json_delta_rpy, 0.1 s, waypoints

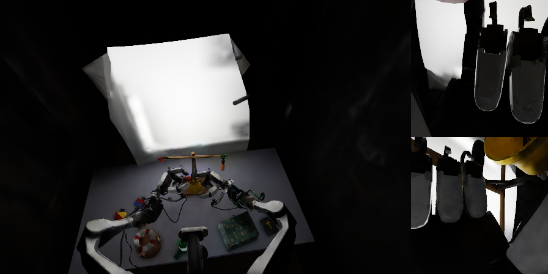R 471 -13 159, -27 83 49, -96 -30 -2, 87, tips 39 124 69, 40 8 78, 27 72 3, 40 72 -13, 54 69 -27. L 469 37 253, -5 -87 49, 100 -6 1, 39, tips 29 -96 68, 27 -31 71, 28 -67 7, 43 -64 -4, 59 -60 -15. Camera -71 -33 1175, 65 -4 -76, -9 -100 -3

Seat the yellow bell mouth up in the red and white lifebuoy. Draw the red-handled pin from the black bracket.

{"right": {"position": {"x": -3.3, "y": 8.3, "z": 0.0}, "rotation": {"roll": 0.9, "pitch": 0.2, "yaw": 0.4}, "grip": 0.99, "thumb": {"thumb_x": 0.4, "thumb_y": -1.7, "thumb_z": 0.0}, "index": {"index_x": 0.2, "index_y": 0.8, "index_z": 0.0}}, "left": {"position": {"x": -0.4, "y": -4.0, "z": 0.0}, "rotation": {"roll": -0.7, "pitch": 0.3, "yaw": 0.0}, "grip": 0.47, "thumb": {"thumb_x": 0.1, "thumb_y": 1.2, "thumb_z": -0.2}, "index": {"index_x": 0.2, "index_y": -1.4, "index_z": -0.4}}}
